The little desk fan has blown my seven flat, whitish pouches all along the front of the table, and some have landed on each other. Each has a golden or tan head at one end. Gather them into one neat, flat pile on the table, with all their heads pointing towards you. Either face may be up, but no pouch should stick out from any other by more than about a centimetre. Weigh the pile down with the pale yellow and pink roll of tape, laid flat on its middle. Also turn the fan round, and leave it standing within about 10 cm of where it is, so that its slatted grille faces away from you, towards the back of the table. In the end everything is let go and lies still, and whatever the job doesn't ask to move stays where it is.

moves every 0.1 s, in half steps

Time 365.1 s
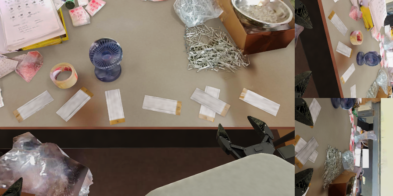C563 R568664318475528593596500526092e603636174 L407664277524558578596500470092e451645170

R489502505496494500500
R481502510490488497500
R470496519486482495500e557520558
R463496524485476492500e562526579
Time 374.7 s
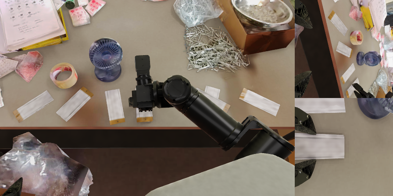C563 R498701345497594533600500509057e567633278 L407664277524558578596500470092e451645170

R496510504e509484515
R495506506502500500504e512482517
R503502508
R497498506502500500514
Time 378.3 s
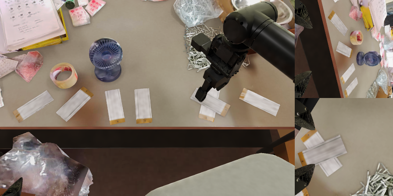C563 R561689347502600495581501558077e591594296 L407664277524558578596500470092e451645170

R566496505493484493500
R574496507493484491500e504458504
R572496505493484489500e500460504
R582496508493484485500
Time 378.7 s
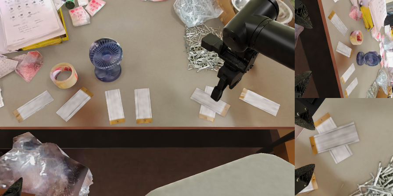C563 R575689348508599490574501567077e592588296 L407664277524558578596500470092e451645170

R576498506491484489500
R570498503493484489500
R570500503493484489500
R572502503491484491500
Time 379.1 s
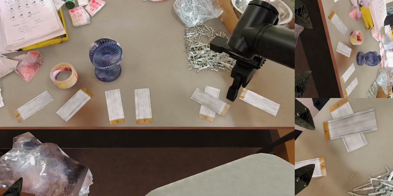C563 R589689349516598485565501576077e593585296 L407664277524558578596500470092e451645170

R574502503493486489500
R566502503495488489500
R552502501495490493500
R540502500494490495500
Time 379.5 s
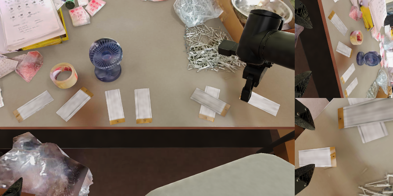C563 R601690349523596483558501582077e595585296 L407664277524558578596500470092e451645170

R536502502497492494500
R528500503498496496500
R520500502498498498500
R518502502498498498500
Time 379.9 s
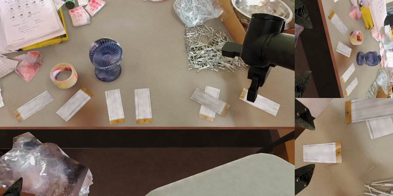C563 R606691350527595482555500584077e596585296 L407664277524558578596500470092e451645170

R516502502498496498500
R514502499
R516502500500498498500
R516502500498496498500
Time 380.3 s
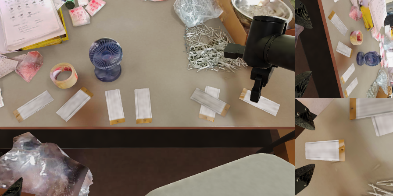C563 R609691350529594482553500585077e596586296 L407664277524558578596500470092e451645170

R508500501
hold
hold
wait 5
R510512499
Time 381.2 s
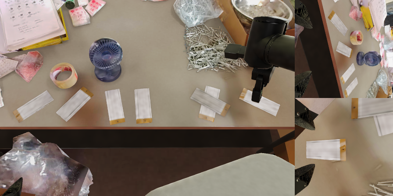C563 R610691350529594482552500585077e596586296 L407664277524558578596500470092e451645170

R518522500
R524536496
R526540497
R519542496
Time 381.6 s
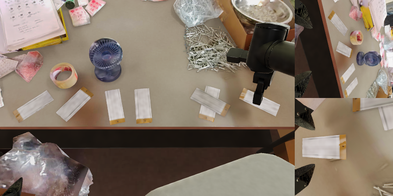C563 R614698350529594482552500585077e596591295 L407664277524558578596500470092e451645170

R508538497500498500500
R500530498
R500520498
R500514500
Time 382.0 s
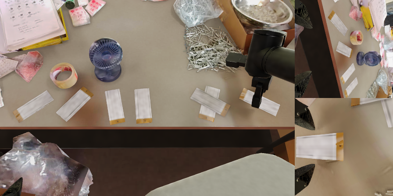C563 R615703350529594482551501586077e595595295 L407664277524558578596500470092e451645170

R500510500
R500506500500500498485
R500502500500500500485
R500500500500500500477
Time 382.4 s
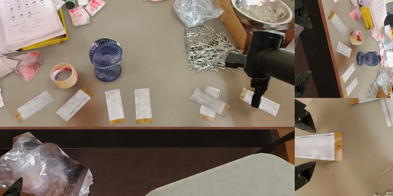C563 R614704350529594482551500586063e595596295 L407664277524558578596500470092e451645170

R502500498500500500484
R502500498500500500481
R502500500500500500484
R500498500500500500485
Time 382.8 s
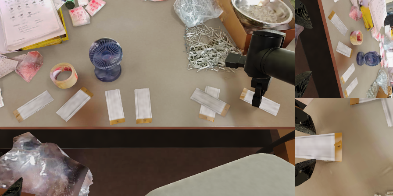C563 R615704350529594482551500586056e595596295 L407664277524558578596500470092e451645170

R500496500500500500485
R500488500
R500478500
R500470500
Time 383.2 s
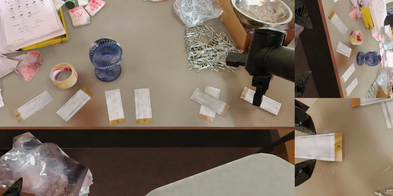C563 R614701349529594482551500586056e596593295 L407664277524558578596500470092e451645170

R502466500
R502464502
R500464500
R500480500
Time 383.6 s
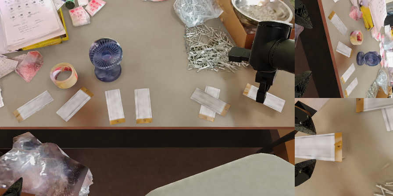C563 R615694350529594482551500586056e598588295 L407664277524558578596500470092e451645170

R500494500
hold
hold
R486498497500492500490
R472496497500484500490
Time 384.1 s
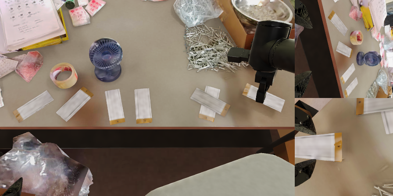C563 R613694349530594483548500588056e599586295 L407664277524558578596500470092e451645170

R454492499500476500490
R444490500500470500490
R434490497500464500490
R430490499500462500490
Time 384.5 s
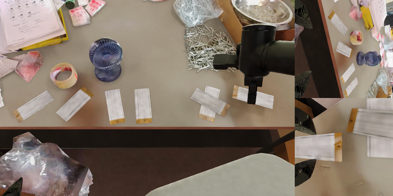C563 R601692349533594490527500596056e598581295 L407664277524558578596500470092e451645170

R430492497500462500490
R432494499500460500490
R430496497500460500490
R430496497500462500490e488492503
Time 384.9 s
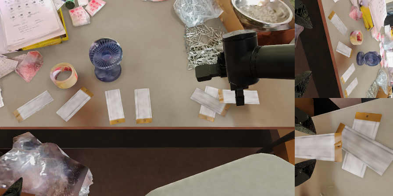C563 R587691349534594500499500600056e595576296 L407664277524558578596500470092e451645170

R430498497500462500490e488494503
R426502495500462500490
R428500497500462500490
R430498497500462500490
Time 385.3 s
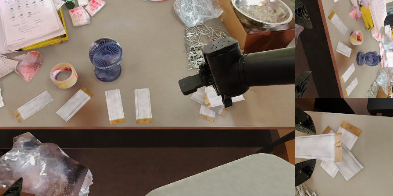C563 R572691348533594509472500596056e591575296 L407664277524558578596500470092e451645170

R432498497500462500490
R430500497500462500490
R432500499502462500490e486504503
R432500497502462500490e488506503
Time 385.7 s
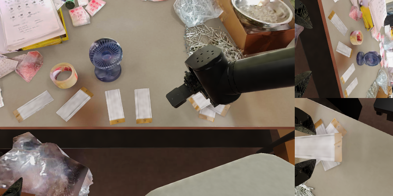C563 R559691348529594519446500584056e587573297 L407664277524558578596500470092e451645170

R429504491498464500490
R428502493498462500490
R430500497500462500490
R434498499502464500490e490512503
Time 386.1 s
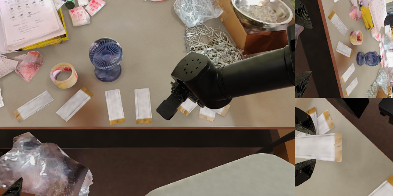C563 R544691347523594526425500567056e582573297 L407664277524558578596500470092e451645170

R432500497502462500490e492518503
R431506491498464502490
R428504493498464500490
R430500499502464500490
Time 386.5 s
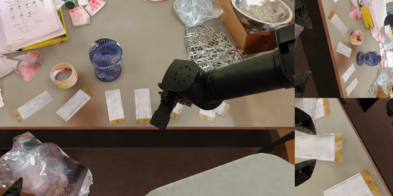C563 R529692346515594530410500544056e579575297 L407664277524558578596500470092e451645170

R432502499502464500490e490524503
R434502499500464498490e494532503
R430508495500466502490
R426506499500464502490
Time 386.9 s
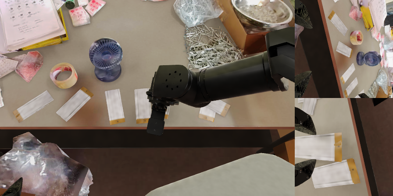C563 R515693345506594533402500517056e575579298 L407664277524558578596500470092e451645170

R430506497500464500490
R436506502502468500490e484538500
R448510499500472500490e494546499
R454512497498480504490
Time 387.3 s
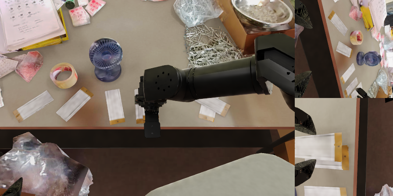C563 R503695344499594534400501494056e571585297 L407664277524558578596500470092e451645170

R462514500500490502490
R468518499
R478524498e494548495
R486524499e504552496
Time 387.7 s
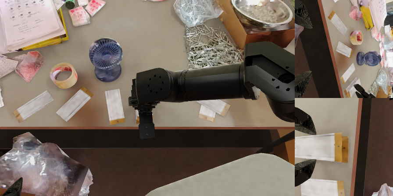C563 R498698345498594534400501491056e567590297 L407664277524558578596500470092e451645170

R492524495
R494518497
R496512500502498500504
R498510500e508528497
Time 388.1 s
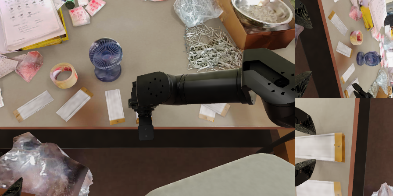C563 R498701345497594535400501490056e568595296 L407664277524558578596500470092e451645170

R498506498500500500514e512530497
R498504498498502502509
R496498500500500502518
R500496502500502502513
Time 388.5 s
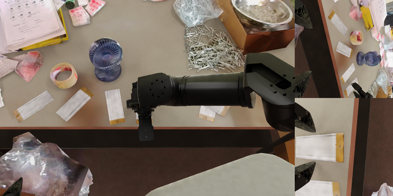C563 R498702344497594534400500491070e569598296 L407664277524558578596500470092e451645170

R498486500500500500509e512512499
R498478500e516510500
R494464497
R496450500
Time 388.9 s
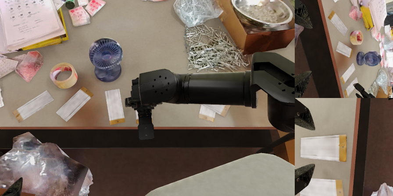C563 R498696344498594534400501491077e572598296 L407664277524558578596500470092e451645170

R496462502
R498486502
hold
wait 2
R500498504e504500500
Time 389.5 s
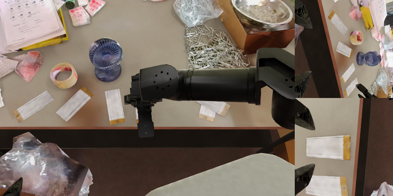C563 R497693344497594534400501490077e573596296 L407664277524558578596500470092e451645170

R503496514504494504500e512498501
R507492531509488509500e526494503
R516490544513482509500e538492504
R521486548515476510500e544490502
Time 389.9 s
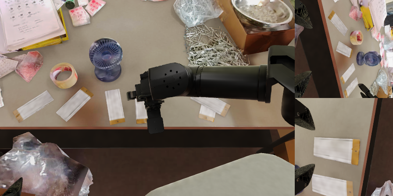C563 R499691351487591540402495479077e579595297 L407664277524558578596500470092e451645170

R529484547515472510500e554488499
R538482544515468508500e562488498
R549484535516464506500e567486495
R558486524512462505500e573484491
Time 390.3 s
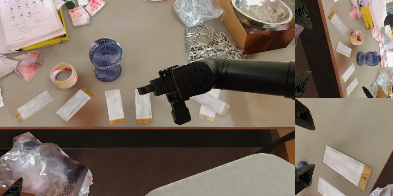C563 R506688359470585544412493454077e592592296 L407664277524558578596500470092e451645170

R575492514508462499500e574482485
R588496503507464495500e574482481
R599502492503464494500e575482477
R610508483497468490500e573484473
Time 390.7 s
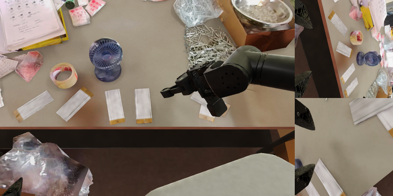C563 R525689358462585536428498430077e607589292 L407664277524558578596500470092e451645170

R621510478495472485500e567486471
R615508473493476487500e563486468
R617508472491480487500e558488468
R612508469491484485500e551490469
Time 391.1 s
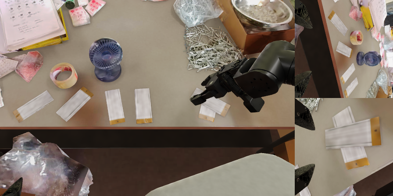C563 R550691352466591525442500419077e619587286 L407664277524558578596500470092e451645170

R599506472493490487500e543492472
R579502476493492489500e533492475
R562502482493494491500e524494482
R533498491e513498489
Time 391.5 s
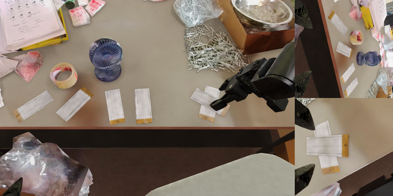C563 R566692347471594518446500416077e626586281 L407664277524558578596500470092e451645170

R512498497e507498495
hold
hold
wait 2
R491516505
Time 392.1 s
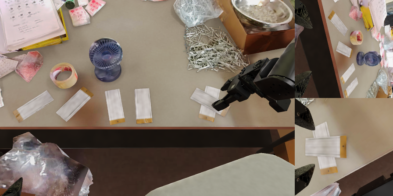C563 R566692347471594519446500416077e626586281 L407664277524558578596500470092e451645170

R485534511
R489548507
R498550504
R502540500
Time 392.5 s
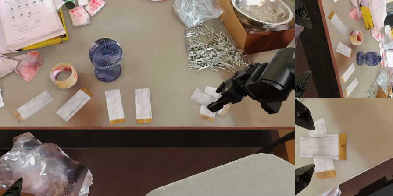C563 R564700349470594518446500416077e623590283 L407664277524558578596500470092e451645170

R502528498
R502518500
R500512500
R500506502500500498485
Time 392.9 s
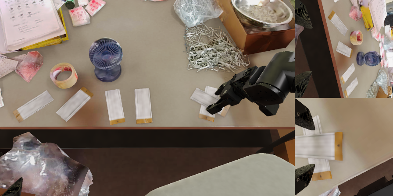C563 R564703348471594518446500416075e622591284 L407664277524558578596500470092e451645170

R502502502500500498485
R502500500500500500477
R502500500500500500484
R502500502500502500481
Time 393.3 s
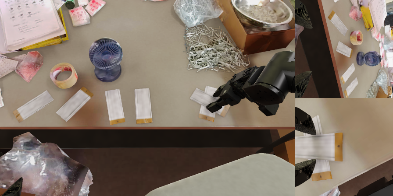C563 R564703348471594518446500416057e622591284 L407664277524558578596500470092e451645170

R502500500500500500484
R502498500500500500485
R500498500500500500485
R500488500
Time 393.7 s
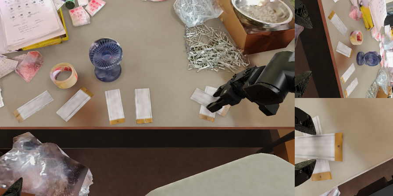C563 R564703348471594518446500416057e622591284 L407664277524558578596500470092e451645170

R500478500
R498468502
R498464502
R496460504
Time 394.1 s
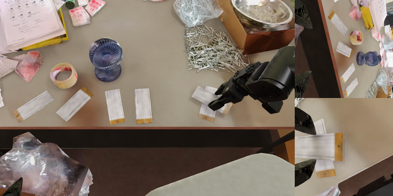C563 R565697348472594518446500416057e623588283 L407664277524558578596500470092e451645170

R498462504
R496476504
R498490502
R498498498
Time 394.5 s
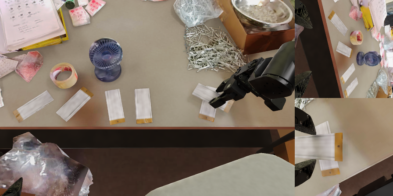C563 R564694349471594518446500416057e624586283 L407664277524558578596500470092e451645170

hold
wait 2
R480494498500508500490
R462488498500516500490
R436488496500520500490
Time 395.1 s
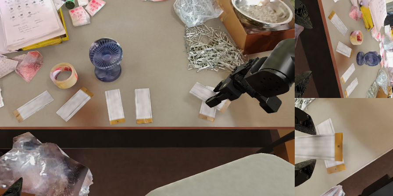C563 R560692348473594521439500421057e622587284 L407664277524558578596500470092e451645170

R428490495500524500490
R448496497500516502490
R450500499500518500490
R440502498500526498490
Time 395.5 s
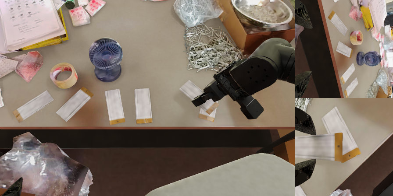C563 R548691348478594525426501432057e616589288 L407664277524558578596500470092e451645170

R434500493500520502490
R442502496500520502490
R438504498500526500490
R440504494500520500490
